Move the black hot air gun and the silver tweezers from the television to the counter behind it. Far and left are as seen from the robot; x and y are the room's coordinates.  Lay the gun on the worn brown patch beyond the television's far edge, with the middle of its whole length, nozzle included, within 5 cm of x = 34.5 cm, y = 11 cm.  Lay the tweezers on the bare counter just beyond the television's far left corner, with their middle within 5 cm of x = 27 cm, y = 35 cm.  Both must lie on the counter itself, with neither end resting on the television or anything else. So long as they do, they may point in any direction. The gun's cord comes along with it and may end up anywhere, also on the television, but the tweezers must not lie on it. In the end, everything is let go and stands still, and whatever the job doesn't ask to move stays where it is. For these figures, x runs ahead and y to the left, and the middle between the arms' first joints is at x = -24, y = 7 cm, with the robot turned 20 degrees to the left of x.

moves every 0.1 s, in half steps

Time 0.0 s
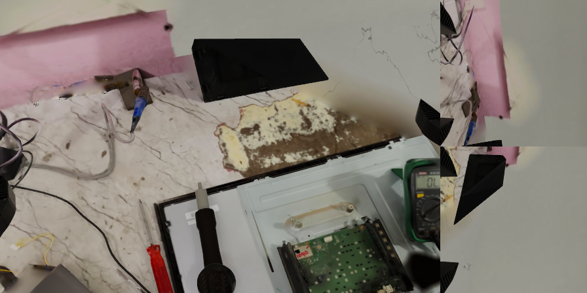C560 R580624351455526585588498547094e600653235 L420624317504525597600501495095e454654204

R480512497490490506500
R460526497480478514500
R451530497476476513500
R450532495475478511500
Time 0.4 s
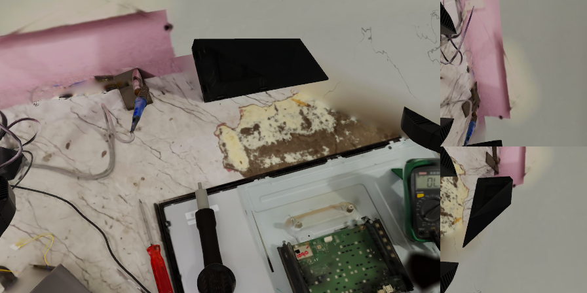C560 R572629350441533574580512558094e603651241 L420624317504525597600501495095e454654204

R446532492473480508500
R448532492470482505500
R443534489469480501491e530474556
R442536486469480499491e566460544
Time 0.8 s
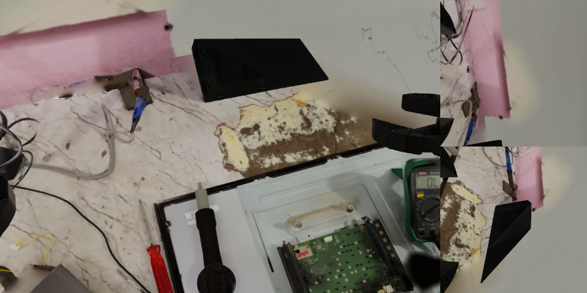C560 R560636347430545556570528565091e608647251 L420624317504525597600501495095e454654204

R469522493482490498492
R470526487479492495488e569454528
R457536480475490492491e559452538
R456538479477490493494e538460538
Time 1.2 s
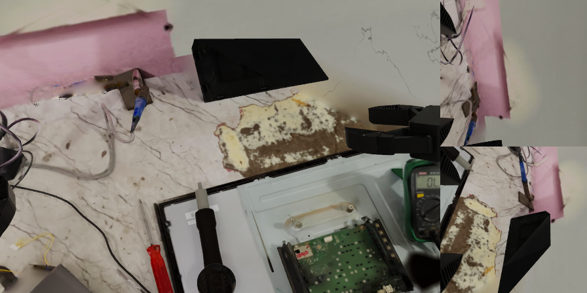C560 R552642344429554544567535566079e619639257 L420624317504525597600501495095e454654204

R456540477479492491490
R453540475482496488492
R447540471483496486494
R467526482490496491500e510482519
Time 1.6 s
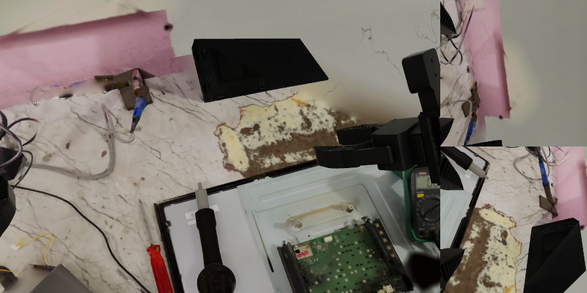C560 R542649339432565534568537563071e619635263 L420624317504525597600501495095e454654204

R470526479494502490491e506490508
R464534469494506482492
R446544457490504481494
R467524476494502488500e516482510
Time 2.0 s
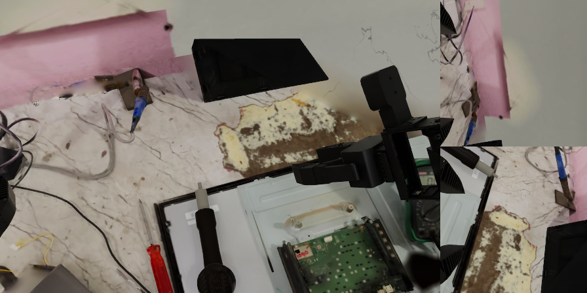C560 R535656333441573534574532559063e619634265 L420624317504525597600501495095e454654204

R470524470497506487491e521482505
R469532464501514478492
R456534451498510483494
R458530451498512483490
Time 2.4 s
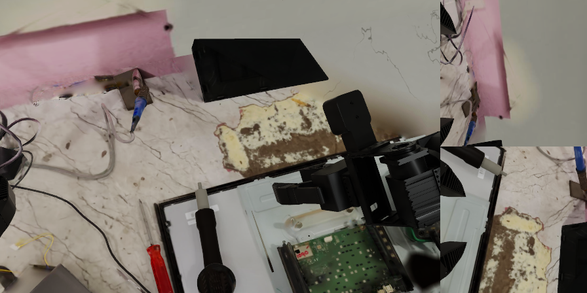C560 R529662327455581539584522550055e618634266 L420624317504525597600501495095e454654204

R462532450501518478491
R463524455499510485493
R470518460500510490495e490500506
R481520469503516486500e493496511
